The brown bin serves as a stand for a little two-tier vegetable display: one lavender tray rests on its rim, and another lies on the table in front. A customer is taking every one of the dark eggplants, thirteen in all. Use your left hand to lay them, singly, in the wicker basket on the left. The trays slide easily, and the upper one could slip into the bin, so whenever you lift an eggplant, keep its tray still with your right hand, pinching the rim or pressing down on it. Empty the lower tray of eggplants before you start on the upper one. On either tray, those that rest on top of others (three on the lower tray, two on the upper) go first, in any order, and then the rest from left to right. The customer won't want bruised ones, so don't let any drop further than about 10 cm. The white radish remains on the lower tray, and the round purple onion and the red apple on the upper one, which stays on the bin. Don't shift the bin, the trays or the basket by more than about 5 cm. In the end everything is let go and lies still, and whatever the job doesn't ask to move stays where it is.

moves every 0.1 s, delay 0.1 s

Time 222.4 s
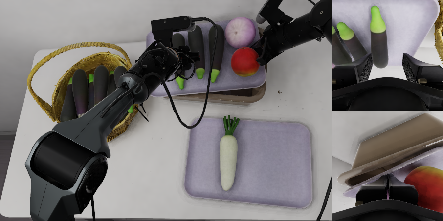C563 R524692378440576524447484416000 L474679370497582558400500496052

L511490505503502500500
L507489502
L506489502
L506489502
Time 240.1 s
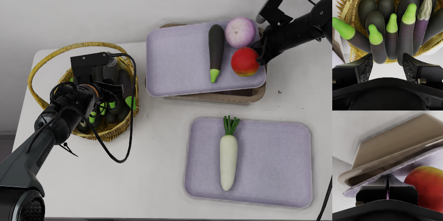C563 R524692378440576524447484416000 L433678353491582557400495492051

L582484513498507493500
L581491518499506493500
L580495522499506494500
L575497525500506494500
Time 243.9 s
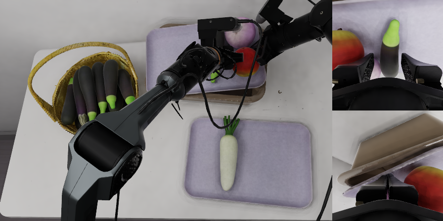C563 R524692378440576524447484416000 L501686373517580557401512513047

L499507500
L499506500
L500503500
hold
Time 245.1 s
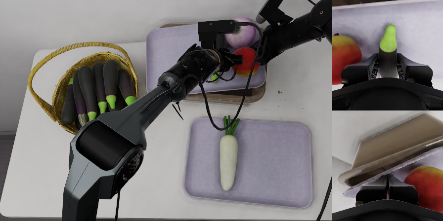C563 R524692378440576524447484416000 L501688373516580557401511513030

L500491499
L500483498
L497475494
L496468491
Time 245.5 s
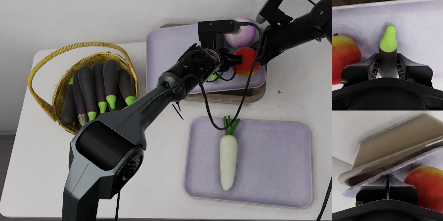C563 R524692378440576524447484416000 L500685372515581557401510513030

L489465483500500500490
L482467475498499501490
L468474460496498503490
L457478449495497504490
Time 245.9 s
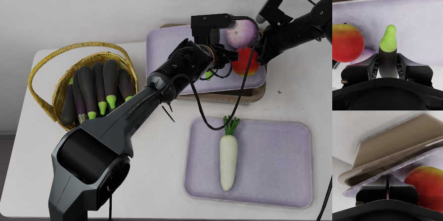C563 R524692378440576524447484416000 L495676365514581556401509512030

L446483442495496504490
L440486439495495504490
L433491442496493504490
L428494444496492505490
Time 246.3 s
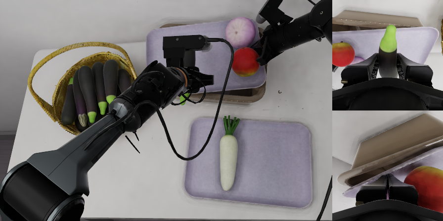C563 R524692378440576524447484416000 L477671345509585552400505509030

L422497453498490505490
L417499461499489505490
L412503478501488506490
L410506493502488507490
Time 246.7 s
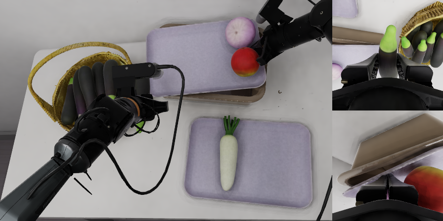C563 R524692378440576524447484416000 L446670332496586551400499494030

L413511509503489506490
L416514519504489506490
L425520525504491505490
L432527527503491504490
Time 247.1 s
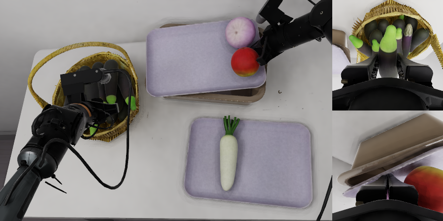C563 R524692378440576524447484416000 L419676338483583553402492481030

L445532526502493503490
L455533524502494502490
L470529520502497502490
L480525518502498502490
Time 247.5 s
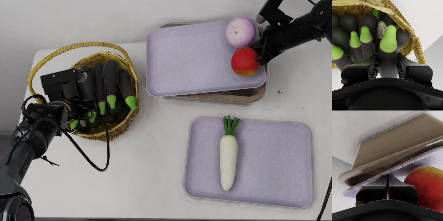C563 R524692378440576524447484416000 L406687344479583551403490476030

L489517513
L494512509
L496507505
L496506501
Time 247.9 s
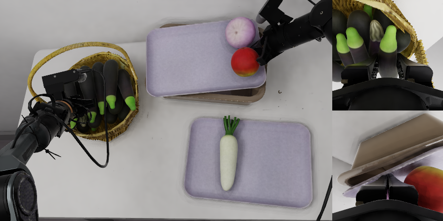C563 R524692378440576524447484416000 L405690348478581554404490476030

L496506499
L496506498
L496505498
L496505498
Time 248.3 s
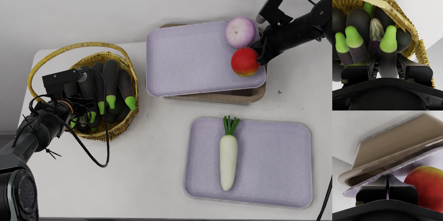C563 R524692378440576524447484416000 L405691348478581555404490476030

L497505498
L497504498
L497504498
L497504498
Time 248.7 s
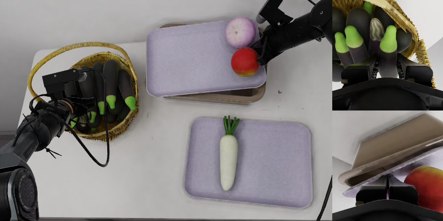C563 R524692378440576524447484416000 L405691349478581554404490475030

L497503497
L497503497
L497503497
R500497499 L497502497499499500523
R500493499 L498502497499499500523
R502488499 L498498497499499500516
R503482499 L501489499
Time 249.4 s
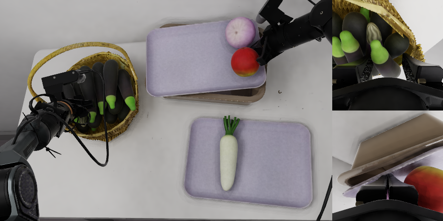C563 R524692378440576523447484417000 L403693347477583551404489474051

R506475498 L505477495
R508468497 L509466491503502499500
R511461496 L523458481503503498500
R511456496504500501500 L537457472502504496500
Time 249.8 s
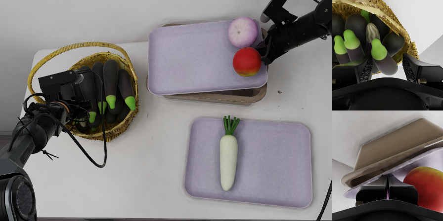C563 R528690376442578521447482417000 L404686344477583551404490475051

R510455495504500502500 L548463466501504495500
R507456494504500502500 L554467465501505495500
R506461493504499502500 L552473468501504494500
R505465492504499502500 L548476470502503494500
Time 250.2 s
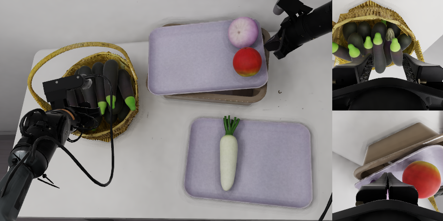C563 R534683375443579522446483418000 L419676332483584551402493479051

R504468493504499503500 L541480475502503495500
R503470494504499503500 L536483478502503495500
R500472495504498502500 L527486484502502496500
R497472496504498503500 L521488488502502497500
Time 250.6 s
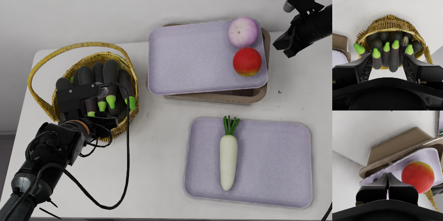C563 R539681374443579522445483419000 L430671324489585551402499481051

R493474497504498503500 L514491493502502498500
R492475498505498503500 L508492497503502499500
R491475498505498503500 L505493499503502500500
R490475498505498502500 L505494500503501500500
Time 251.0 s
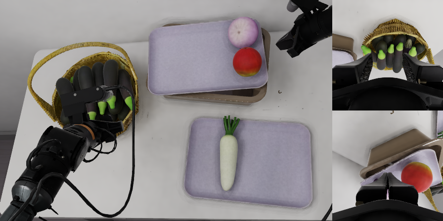C563 R539681373443579521445482418000 L432671322490586551402499481051

R490475499505498503500 L505494500503501500500
R490475499505498503500 L504494500503501499500
R491479499504499502500 L503495500
R492486499503499502500 L502497500
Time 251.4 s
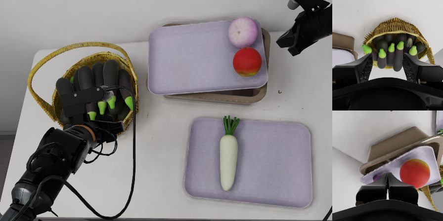C563 R539676373442578523446484418000 L433669322490585552402500481051

R494492500 L502498501
R496497501 L502499501
hold
hold
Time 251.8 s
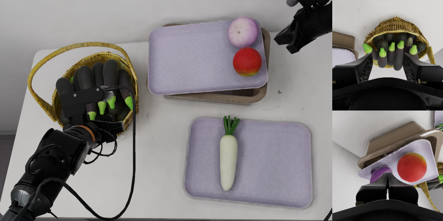C563 R537674373441577524446485417000 L433669322490585553402500482051

hold
hold
hold
hold
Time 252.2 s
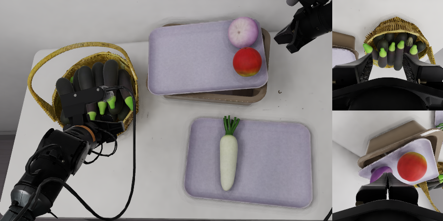C563 R537674373441577524446485417000 L433669322490584553402500482051

hold
hold
hold
hold
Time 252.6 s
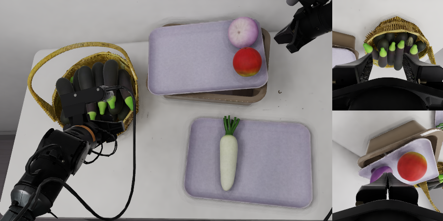C563 R537674373441577524446485417000 L433669322490584553402500482051

hold
hold
hold
hold
